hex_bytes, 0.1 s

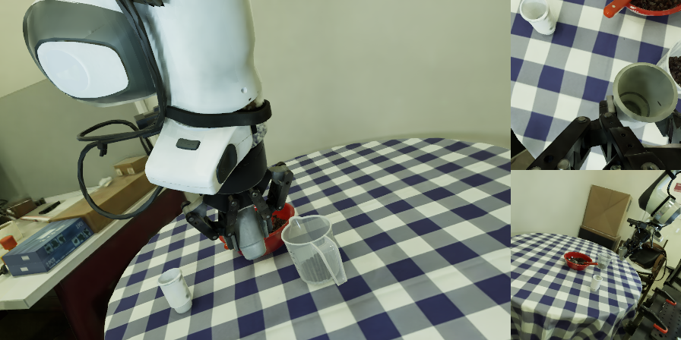R -80 211 400, -17 90 41, 94 2 34, 40. Camera 362, -10 30 95, 95 32 0

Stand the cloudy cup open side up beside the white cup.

81A7A287A7F389F812FFF
